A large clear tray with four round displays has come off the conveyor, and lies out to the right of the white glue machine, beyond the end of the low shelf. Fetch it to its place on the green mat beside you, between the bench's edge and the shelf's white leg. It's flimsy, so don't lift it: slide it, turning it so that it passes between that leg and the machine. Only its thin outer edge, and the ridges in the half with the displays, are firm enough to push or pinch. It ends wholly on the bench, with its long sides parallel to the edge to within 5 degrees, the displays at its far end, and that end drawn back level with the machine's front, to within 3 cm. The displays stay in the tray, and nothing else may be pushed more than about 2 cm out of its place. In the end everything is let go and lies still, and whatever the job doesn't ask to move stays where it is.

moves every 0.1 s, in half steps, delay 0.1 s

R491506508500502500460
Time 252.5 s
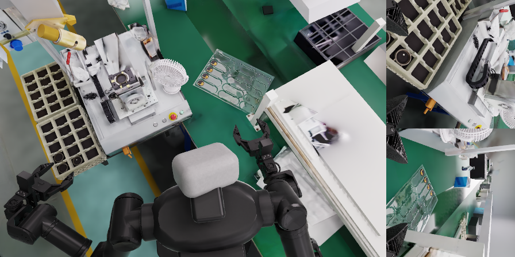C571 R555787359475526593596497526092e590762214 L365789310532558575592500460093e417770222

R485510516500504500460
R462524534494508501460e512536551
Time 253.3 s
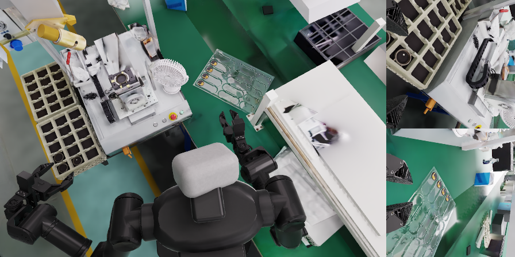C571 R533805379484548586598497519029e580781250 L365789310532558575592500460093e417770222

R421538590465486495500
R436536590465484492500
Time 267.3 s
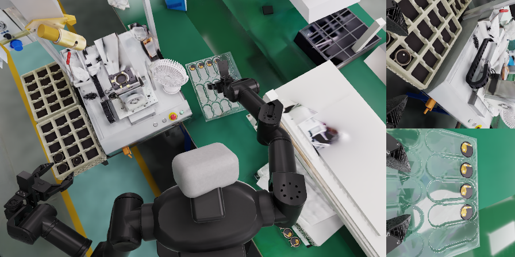C571 R530840434484581557596500527069e566742330 L365789310532558575592500460093e417770222

R500512497
R500512497
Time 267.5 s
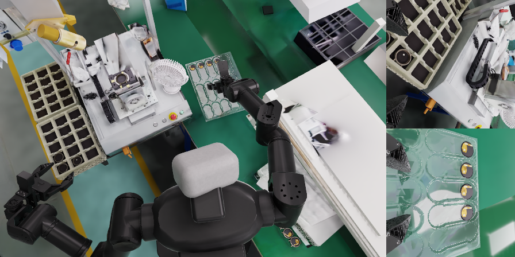C571 R530841434484581557596500527069e565742329 L365789310532558575592500460093e417770222

R500512497
R499512494
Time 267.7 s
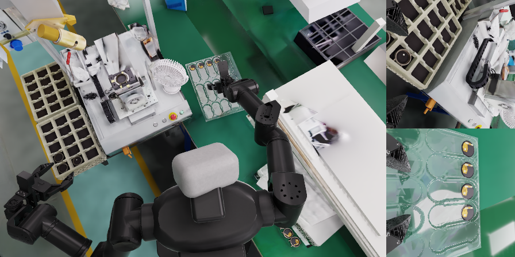C571 R530842434484580557596500527069e564742329 L365789310532558575592500460093e417770222

R499514494
R500500500
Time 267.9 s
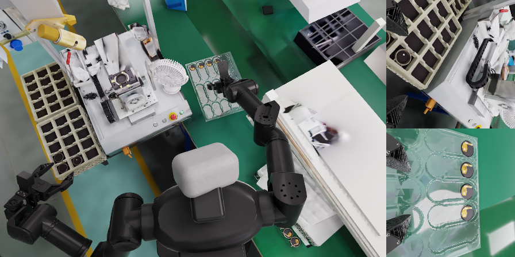C571 R530842435484580558596500527070e563742329 L365789310532558575592500460093e417770222

R500500500500500500500
hold
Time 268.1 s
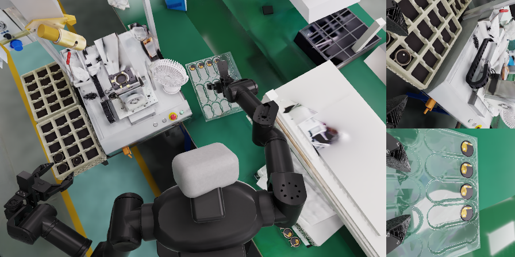C571 R530841435484580557596500527070e563742329 L365789310532558575592500460093e417770222

hold
R500504497
